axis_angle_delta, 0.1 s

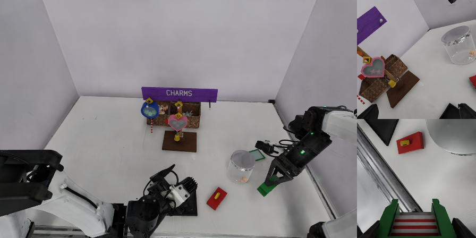R 182 -307 139, -24 53 -81, 53 -63 -57, 74. L 171 -25 149, 83 -54 -10, -50 -67 -55, 89. Camera -163 -11 691, 75 0 -67, 2 -100 2

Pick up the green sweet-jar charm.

right position: -0.2 4.5 0.8; rotation: 0.33 0.80 -0.50 13.3; gripper: 6.8
left position: -0.7 -1.5 0.5; rotation: 0.49 -0.53 0.69 11.0; gripper: 8.9
